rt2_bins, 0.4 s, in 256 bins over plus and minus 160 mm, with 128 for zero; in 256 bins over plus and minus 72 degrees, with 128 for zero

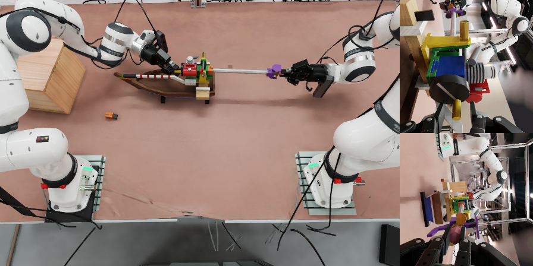R 389 -356 166, -1 100 5, 16 -5 99, 17. L 407 97 172, -63 -78 4, 2 4 100, 40. Camera -225 8 1027, 37 -1 -93, -2 -100 0

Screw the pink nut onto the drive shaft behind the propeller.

0 128 128 128 131 172 130 254 128 128 128 128 128 128 141
